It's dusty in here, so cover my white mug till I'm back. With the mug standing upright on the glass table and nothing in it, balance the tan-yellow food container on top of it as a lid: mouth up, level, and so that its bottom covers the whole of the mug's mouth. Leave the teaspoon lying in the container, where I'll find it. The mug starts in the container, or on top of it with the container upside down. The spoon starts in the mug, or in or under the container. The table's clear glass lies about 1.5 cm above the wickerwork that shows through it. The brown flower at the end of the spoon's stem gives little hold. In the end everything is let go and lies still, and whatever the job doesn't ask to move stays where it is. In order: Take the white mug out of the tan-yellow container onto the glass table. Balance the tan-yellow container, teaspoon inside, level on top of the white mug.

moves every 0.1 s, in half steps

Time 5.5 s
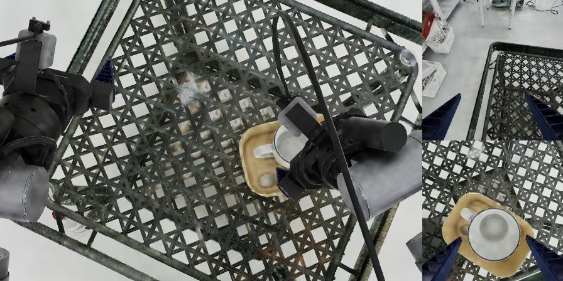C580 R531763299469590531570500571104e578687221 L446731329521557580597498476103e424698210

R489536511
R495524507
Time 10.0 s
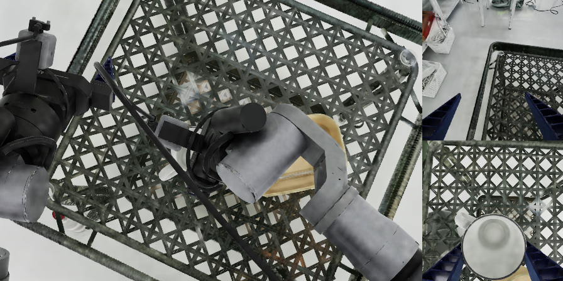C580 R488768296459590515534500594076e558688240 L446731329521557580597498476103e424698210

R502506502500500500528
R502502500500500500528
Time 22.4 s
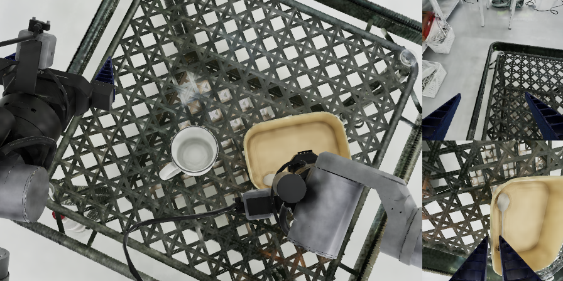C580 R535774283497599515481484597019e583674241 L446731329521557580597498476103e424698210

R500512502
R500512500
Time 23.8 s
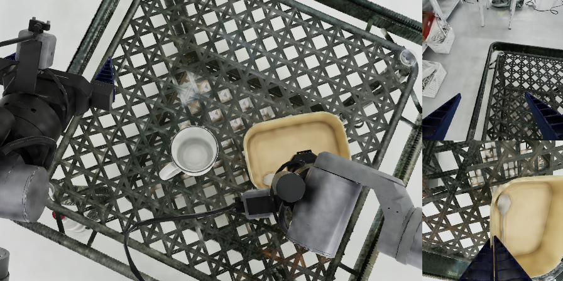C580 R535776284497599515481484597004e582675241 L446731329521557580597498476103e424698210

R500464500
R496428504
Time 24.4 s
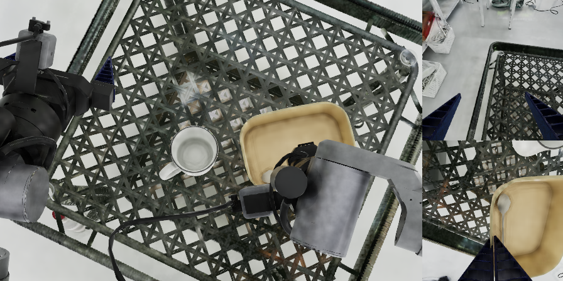C580 R532754283497599514478486597004e587667245 L446731329521557580597498476103e424698210

R434472507502488502498
R434486503502488502498
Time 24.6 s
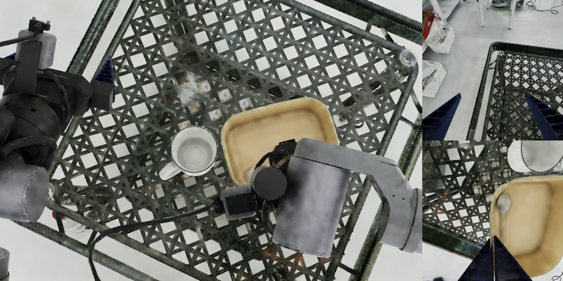C580 R526752283496599515475485596004e584668248 L446731329521557580597498476103e424698210

R440492502502490500498e457522516
R436496502500488500498e450524519
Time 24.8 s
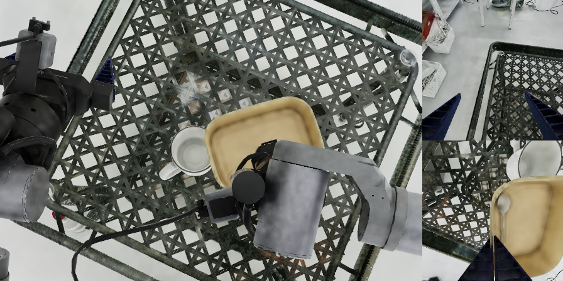C580 R520751283496599515471485594004e579670250 L446731329521557580597498476103e424698210

R426494503500486502498
R460494506502494500498
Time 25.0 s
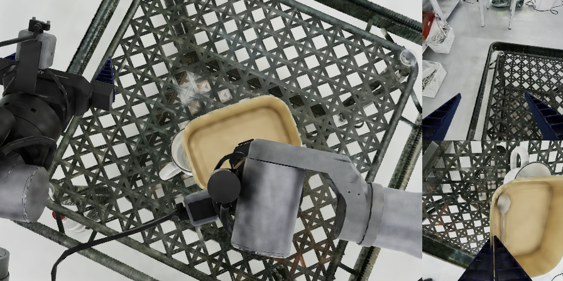C580 R512750283494599514466484593004e573672252 L446731329521557580597498476103e424698210

R464496502500494500498
R460498502500492498498
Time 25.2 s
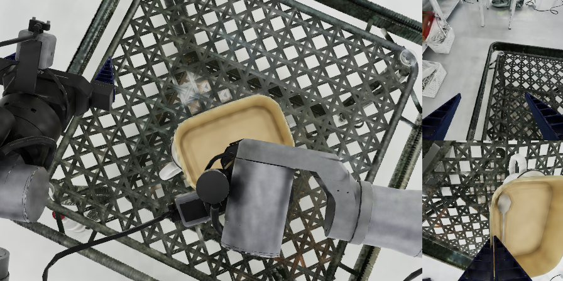C580 R508750283494599514464485592004e570673254 L446731329521557580597498476103e424698210

R452496501500490500498
R466498503502494500498
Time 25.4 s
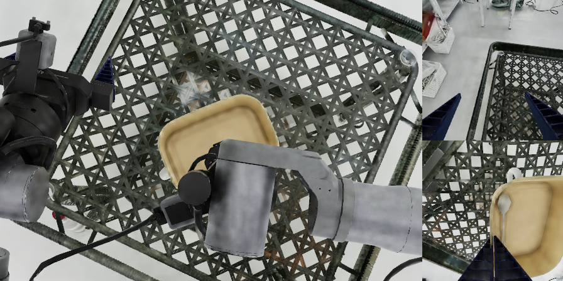C580 R504750283494599514461485591004e567673255 L446731329521557580597498476103e424698210

R472498503502496500498
R480498502
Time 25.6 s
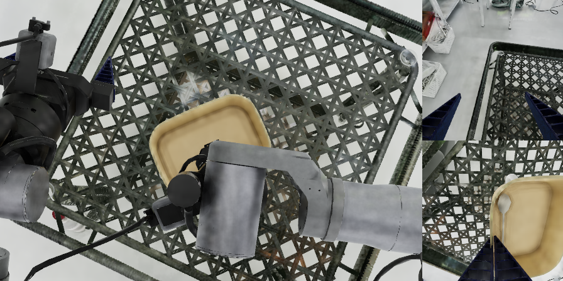C580 R501750283493599514460484590004e564674256 L446731329521557580597498476103e424698210

R484498502500496500498
R486498503
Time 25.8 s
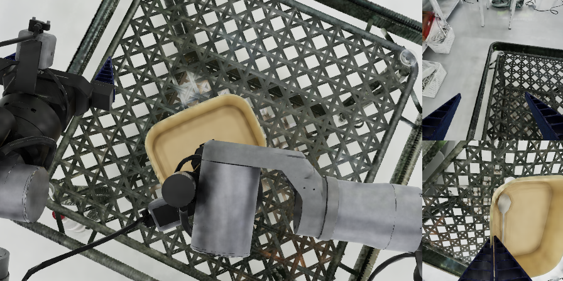C580 R499750283493599514459484590004e563674256 L446731329521557580597498476103e424698210

R486498501
R486498501500498500498e489490513
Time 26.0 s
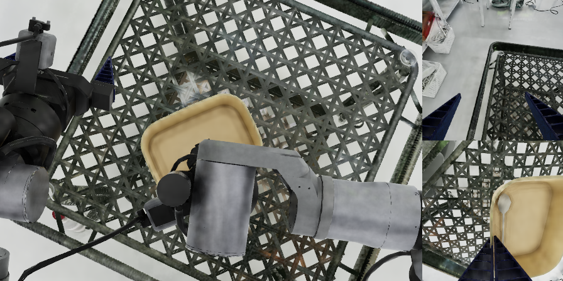C580 R498750283493599514458484590004e562674256 L446731329521557580597498476103e424698210

R488498501e489488515
R488496503502498500498
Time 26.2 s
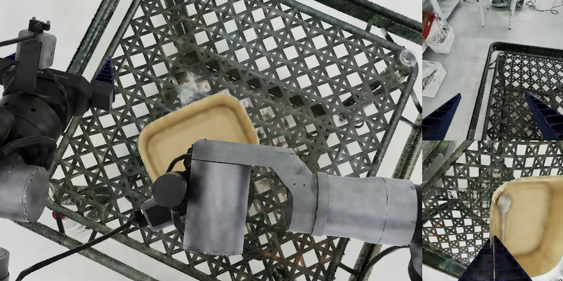C580 R497750283493599514458485589004e561672258 L446731329521557580597498476103e424698210

R488498501
R492498503
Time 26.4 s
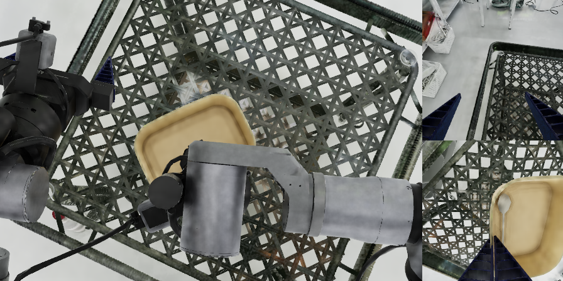C580 R496750283493599514457484589004e560672258 L446731329521557580597498476103e424698210

hold
hold
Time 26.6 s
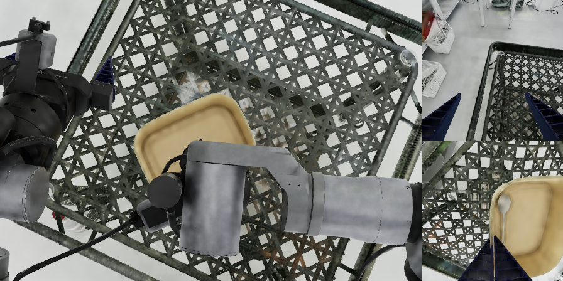C580 R496750283493599514457484589004e560672258 L446731329521557580597498476103e424698210

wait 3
R500506500
R500512500
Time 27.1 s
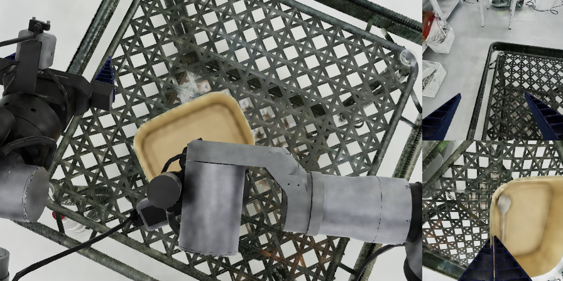C580 R496750284493599515457484589004e560673258 L446731329521557580597498476103e424698210

R500522498
R500526496
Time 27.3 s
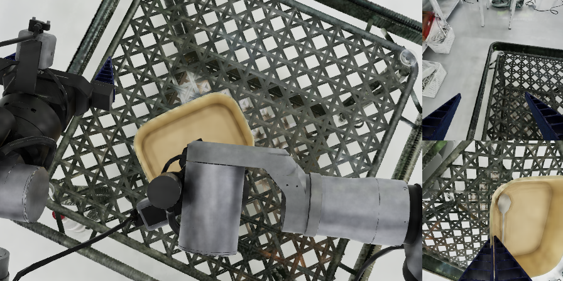C580 R496752284493599515457484589004e560673258 L446731329521557580597498476103e424698210

R502520496
R502512496
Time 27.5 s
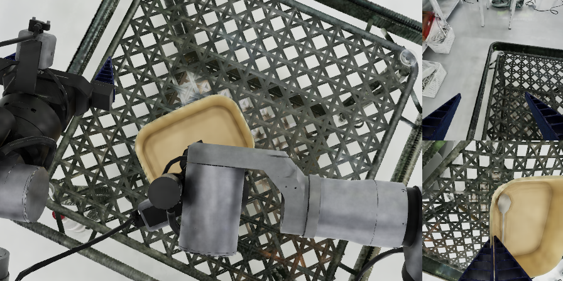C580 R496754284493599515457484589004e560674257 L446731329521557580597498476103e424698210

R500506498498498500524
R500504496498498500524
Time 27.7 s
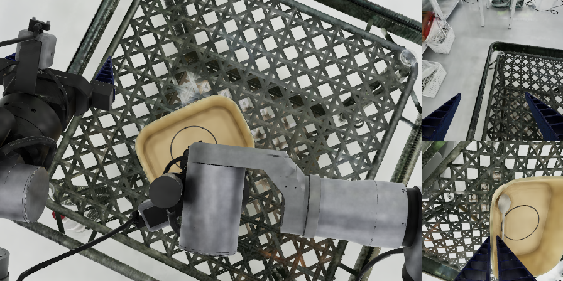C580 R496754284493599514457484589018e560674257 L446731329521557580597498476103e424698210

R500502498500500500515
hold
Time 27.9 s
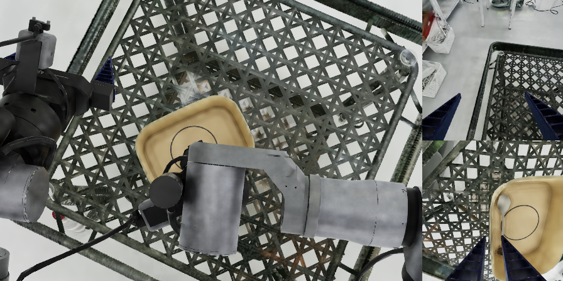C580 R496754284493599514457484589026e560674257 L446731329521557580597498476103e424698210

hold
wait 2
R499484494
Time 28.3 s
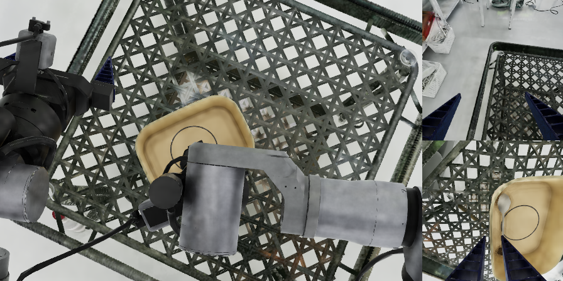C580 R496754283493599514457484589026e560674257 L446731329521557580597498476103e424698210

R501464492
R515440488
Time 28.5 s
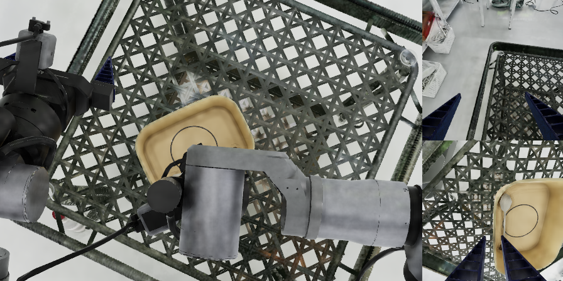C580 R496751282493599514457485589026e560673258 L446731329521557580597498476103e424698210

R530426483
R540444478
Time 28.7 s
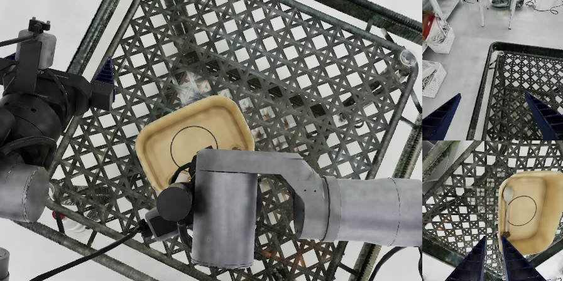C580 R500743280493599514457485589026e565670258 L446731329521557580597498476103e424698210

R540470480
R538486478e540474500
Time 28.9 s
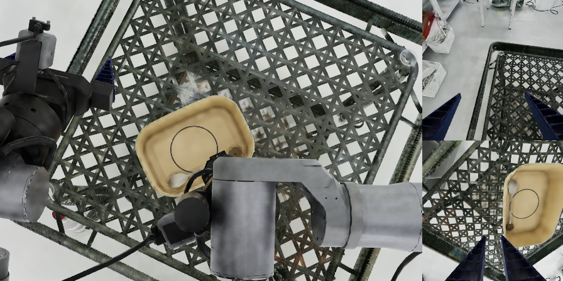C580 R504741278493599514457484589026e569669258 L446731329521557580597498476103e424698210

R530488483e533472505
R525490489
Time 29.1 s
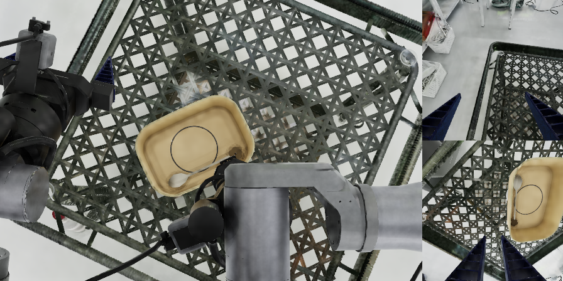C580 R507740276493599514457484589026e572666258 L446731329521557580597498476103e424698210

R517492492
R515494492
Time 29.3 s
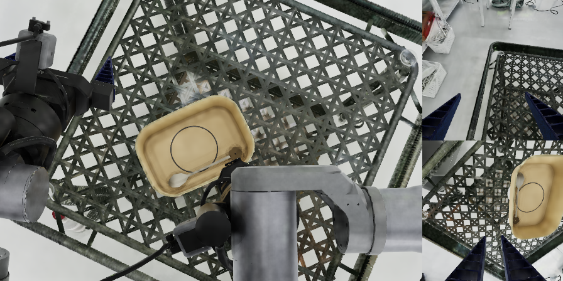C580 R509739275493599514457484589026e574665257 L446731329521557580597498476103e424698210

R513496493
R513498493e513480507
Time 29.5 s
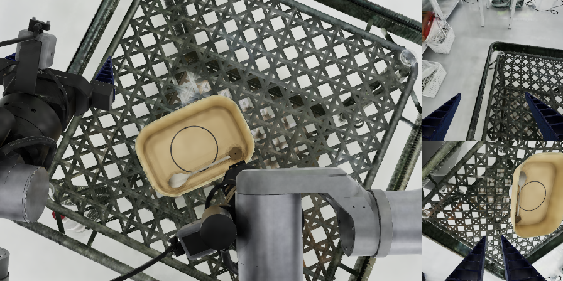C580 R510738274493599514457484589026e576664257 L446731329521557580597498476103e424698210

R512496495e511476509
R512496497
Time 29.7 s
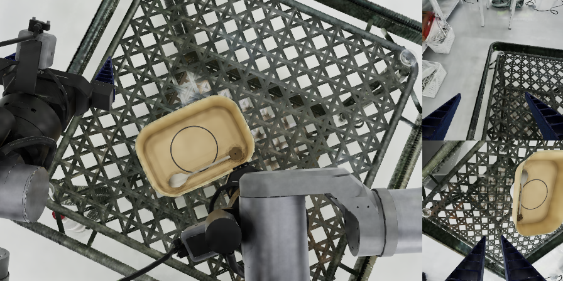C580 R511738274493599514457484589026e577662258 L446731329521557580597498476103e424698210

R512496495
R512496495
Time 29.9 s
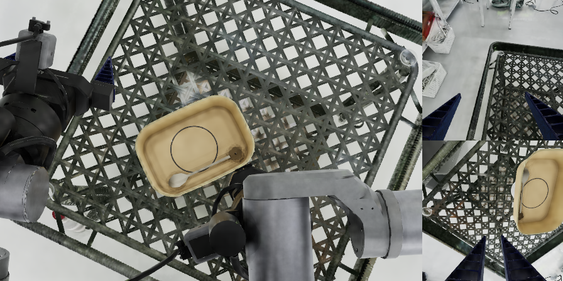C580 R512738273493599514457484589026e577662258 L446731329521557580597498476103e424698210

R508498497
R504500498
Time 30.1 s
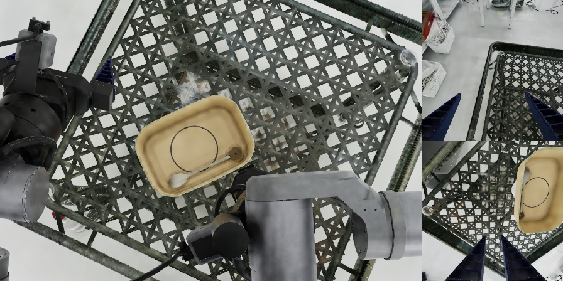C580 R513738273493599514457484589026e578662258 L446731329521557580597498476103e424698210

hold
hold
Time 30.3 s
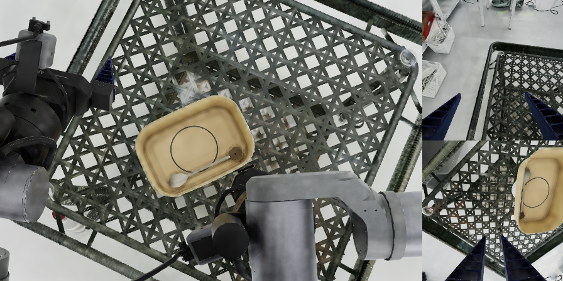C580 R513738273493599514457484589026e578662258 L446731329521557580597498476103e424698210

hold
hold
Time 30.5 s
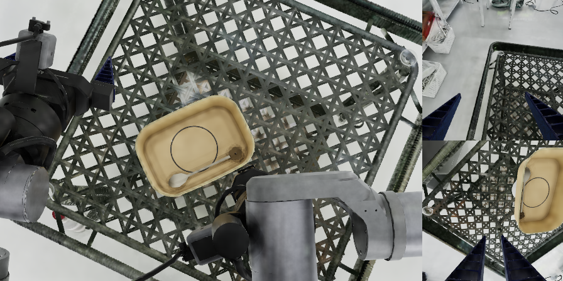C580 R513738273493599514457484589026e578662257 L446731329521557580597498476103e424698210

hold
hold
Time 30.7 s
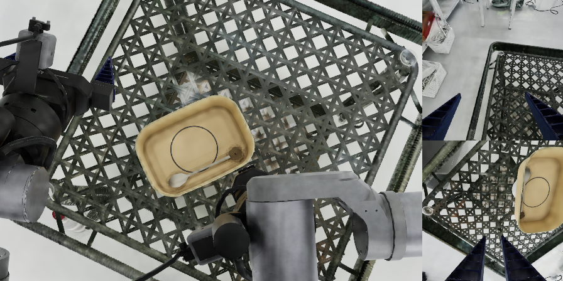C580 R513738273493599514457484589026e578662257 L446731329521557580597498476103e424698210

hold
hold
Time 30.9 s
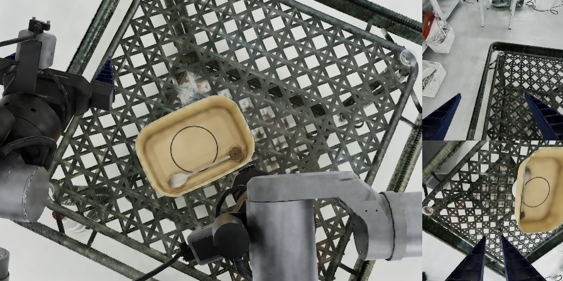C580 R513738273493599514457484589026e578662257 L446731329521557580597498476103e424698210

hold
hold
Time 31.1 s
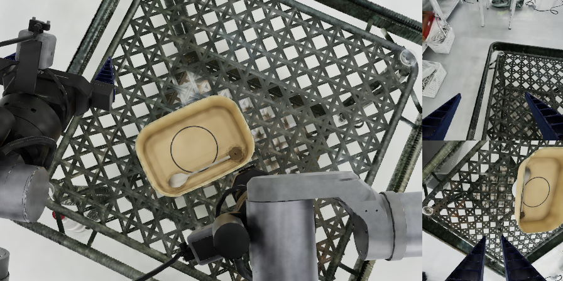C580 R513738273493599514457484589026e578662257 L446731329521557580597498476103e424698210

hold
hold
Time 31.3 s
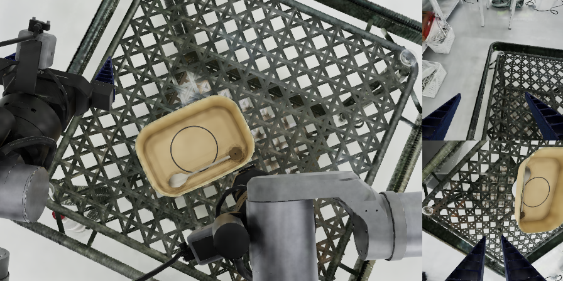C580 R513738273493599514457484589026e578662257 L446731329521557580597498476103e424698210

done
